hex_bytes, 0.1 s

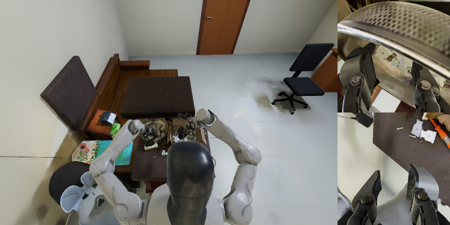R 46 866 553, -70 72 -7, 70 69 18, 34. L -132 1012 665, 51 81 28, -86 51 5, 43. Camera 1078, -1 75 66, 100 2 0

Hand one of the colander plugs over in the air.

800800800800800800BA97F57F581980B7E1808A4C
